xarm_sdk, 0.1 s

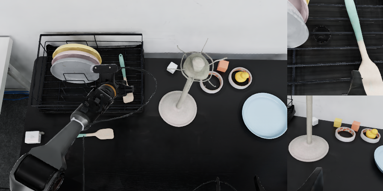R 172 -294 239, 95 1 -30, 5 -99 12, 100. L 510 62 140, 52 -15 -84, -7 -99 14, 42. Camera 159 -31 1052, 32 0 -95, -1 -100 0
right.set_servo_cartesian([172.3, -293.7, 238.7, 157.9, -71.1, 23.6])
right.set_gripper_position(850)
left.set_servo_cartesian([510.3, 61.8, 140.2, 170.6, -31.9, 1.1])
left.set_gripper_position(357)

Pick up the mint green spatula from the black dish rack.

left.set_servo_cartesian([528.4, 52.9, 104.6, 169.0, -29.5, 1.8])
left.set_gripper_position(356)
